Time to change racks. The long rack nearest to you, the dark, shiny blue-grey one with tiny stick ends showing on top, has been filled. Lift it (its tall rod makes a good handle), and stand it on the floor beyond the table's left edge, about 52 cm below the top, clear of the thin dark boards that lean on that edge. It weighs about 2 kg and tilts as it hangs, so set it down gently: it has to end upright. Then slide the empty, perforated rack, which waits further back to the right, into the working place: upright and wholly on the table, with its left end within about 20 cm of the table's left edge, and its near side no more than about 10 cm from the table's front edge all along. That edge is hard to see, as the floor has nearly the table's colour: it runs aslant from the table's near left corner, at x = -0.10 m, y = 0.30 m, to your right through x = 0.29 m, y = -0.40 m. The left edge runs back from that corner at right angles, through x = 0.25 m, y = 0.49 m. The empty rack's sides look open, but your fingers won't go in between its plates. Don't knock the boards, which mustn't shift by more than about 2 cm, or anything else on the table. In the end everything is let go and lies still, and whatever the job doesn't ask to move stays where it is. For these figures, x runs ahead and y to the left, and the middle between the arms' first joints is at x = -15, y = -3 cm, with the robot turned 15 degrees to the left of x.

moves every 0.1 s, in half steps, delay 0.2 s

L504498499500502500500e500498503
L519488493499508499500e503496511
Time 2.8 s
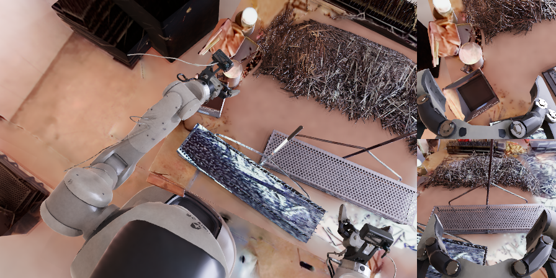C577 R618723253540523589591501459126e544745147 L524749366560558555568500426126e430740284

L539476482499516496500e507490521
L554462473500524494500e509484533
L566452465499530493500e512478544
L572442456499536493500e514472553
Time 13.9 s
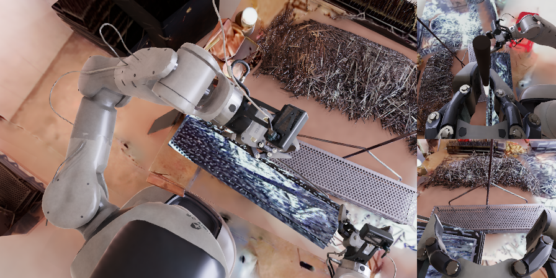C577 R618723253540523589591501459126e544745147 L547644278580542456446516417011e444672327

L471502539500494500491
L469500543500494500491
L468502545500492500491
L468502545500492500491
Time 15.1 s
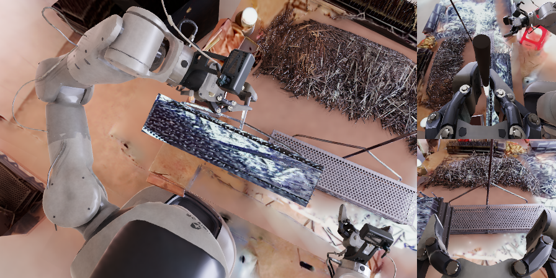C577 R618723253540523589591501459126e544745147 L528644304586541470461515409011e417672326

L460502539500490500491e447492482
L458502537500490500491e445492481
L460504536499490501491
L460504533499492501491
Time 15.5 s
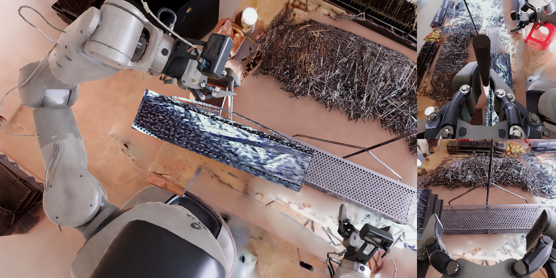C577 R618723253540523589591501459126e544745147 L521644311588541475467515407011e408672324

L458502535500490500491
L458500535500490500491
L457500533500490500491
L457500533499490501491
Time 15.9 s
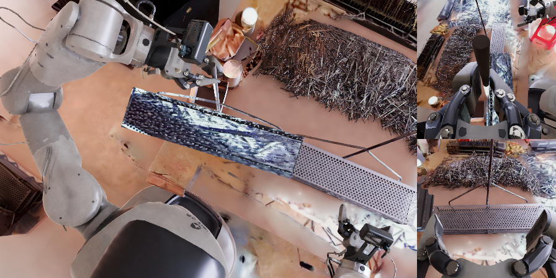C577 R618723253540523589591501459126e544745147 L511645319589542482474516405011e398671319

L457500533499488501491
L455500534499488499491
L455500534499488499491
L456500532499488501491
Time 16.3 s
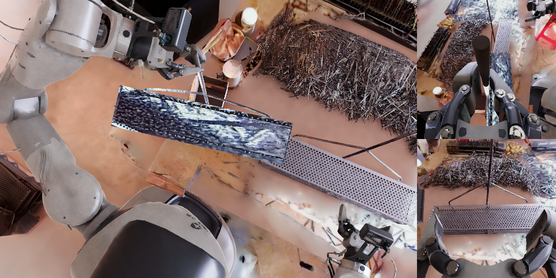C577 R618723253540523589591501459126e544745147 L503645325590542489481516403011e390669313

L457500530499488501491
L456500532499488499491
L454500533499486499491
L453502534499486501491
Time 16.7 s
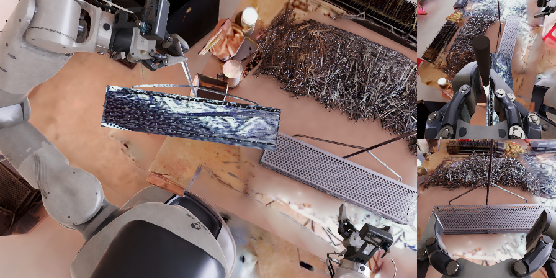C577 R618723253540523589591501459126e544745147 L494644331591542497489516402011e382666306

L454504533497486503491
L454504533497486500491
L453502532497486500491
L453504532497486500491
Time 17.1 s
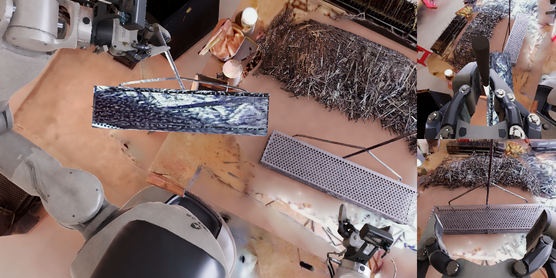C577 R618723253540523589591501459126e544745147 L486644337591542504497517401011e376663299

L453502532497486500491
L451502530497484500491
L450498529497484497491
L451498527497486497491
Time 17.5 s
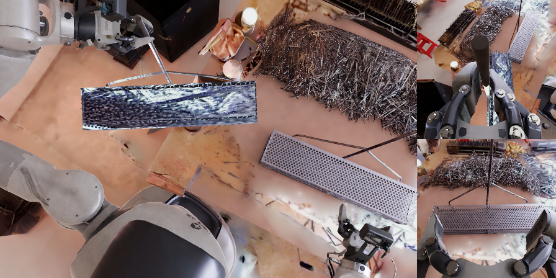C577 R618723253540523589591501459126e544745147 L476645343589543514508516402011e371660290

L451498527497486500491e488502473
L450498526497484500491
L447500526499484499491
L447500526499484499491
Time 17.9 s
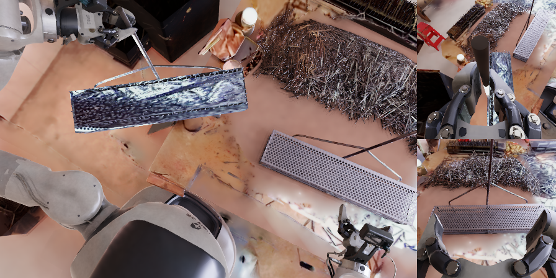C577 R618723253540523589591501459126e544745147 L466645348588542523518516403011e368659283

L449500524499484499491
L447498523499484499491
L446498522499484499491
L446498522499484499491
